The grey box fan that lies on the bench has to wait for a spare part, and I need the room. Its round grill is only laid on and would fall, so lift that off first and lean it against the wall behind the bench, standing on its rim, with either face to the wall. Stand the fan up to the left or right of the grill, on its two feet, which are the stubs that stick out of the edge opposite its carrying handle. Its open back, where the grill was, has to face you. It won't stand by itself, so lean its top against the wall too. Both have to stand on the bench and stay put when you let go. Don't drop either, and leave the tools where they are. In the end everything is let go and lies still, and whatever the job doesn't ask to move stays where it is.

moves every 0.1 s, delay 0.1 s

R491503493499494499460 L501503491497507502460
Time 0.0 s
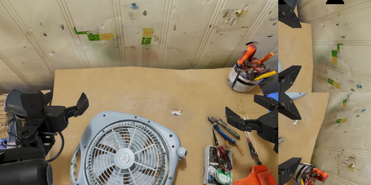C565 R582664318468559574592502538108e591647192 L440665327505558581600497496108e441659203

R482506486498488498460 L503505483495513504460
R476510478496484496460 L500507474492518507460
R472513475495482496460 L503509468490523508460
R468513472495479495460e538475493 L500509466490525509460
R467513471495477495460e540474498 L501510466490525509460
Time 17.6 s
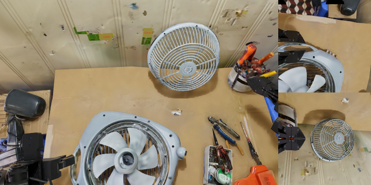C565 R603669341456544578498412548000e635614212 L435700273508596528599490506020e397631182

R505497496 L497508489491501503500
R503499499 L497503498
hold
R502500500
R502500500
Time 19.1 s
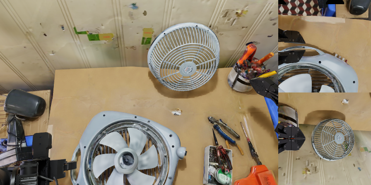C565 R604668339456544579498412548000e635613210 L434709269504598517600495505020e396632187

L502514499
L501511500
L501509500
L501507500
L501505499
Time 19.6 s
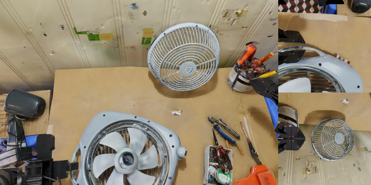C565 R604668339456544579498412548000e635613210 L434715269504598517600495505020e398635187

L500503500
hold
L501501500500500500480
L501500500501500500480
L499500499500500501486
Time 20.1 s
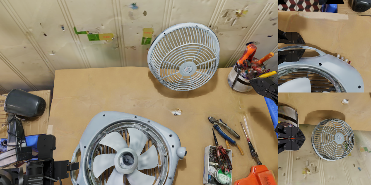C565 R604668339456544579498412548000e635613210 L435716269505598517600494505013e398635187

L498501499500500501489
L498501500500500501489
L498501501500499501489
L498500501
L498501501
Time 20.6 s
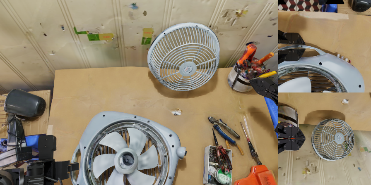C565 R604668339456544579498412548000e635613210 L435716269505598517600494505012e398635187

hold
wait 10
L494500502500500500490
L490500503
L482500505500502501490
L474500507
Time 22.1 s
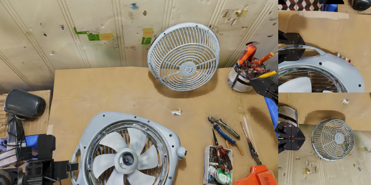C565 R604668339456544579498412548000e635613210 L435716269507598517600492504011e397634188

L462500509501502503490
L456500511501503504490
L448500514501503505490
L446500516500504505490e477474516
L443500519500504505490e477471521
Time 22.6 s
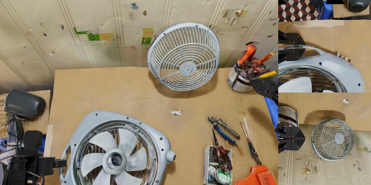C565 R604668339456544579498412548000e635613210 L422716273510598516599490496011e392629191

L443500522501505505490
L447500524501506504490
L500500500500500500490
L500500500500500500490
hold
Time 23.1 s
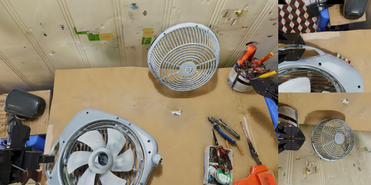C565 R604668339456544579498412548000e635613210 L412716277509598516599492493012e387623196

hold
hold
hold
L498500503
L494500504
L489500506501501501490
